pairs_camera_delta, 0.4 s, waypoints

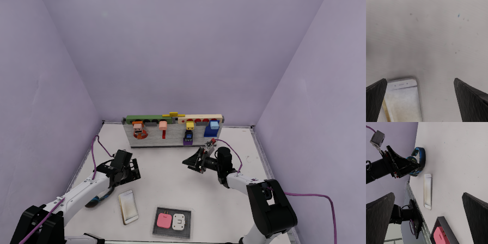R 25 216 809, -88 -17 44, 31 50 81, 86. L -281 296 814, -10 26 96, 94 -28 18, 87. Camera 880, 3 -69 -72

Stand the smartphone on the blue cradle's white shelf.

R: position x=-4 y=+22 z=-28 rotation rx=-7.7 ry=-15.3 rz=+0.6 grip=+1 | L: position x=-11 y=+57 z=-27 rotation rx=-15.9 ry=-0.1 rz=-6.5
